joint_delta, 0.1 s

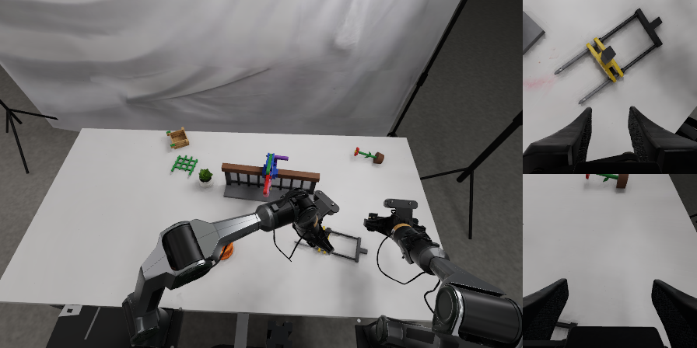R joints -27 82 -25 -31 -7 27, 322 -346 101, 70 -6 -72, -8 -100 0, 87. L joints -57 119 -97 -5 59 -8, 235 -112 139, 10 -26 -96, -75 -65 10, 38. Camera -98 10 910, 57 4 -82, 6 -100 0

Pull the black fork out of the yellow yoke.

R498500506507477493499 L450528496605480620499
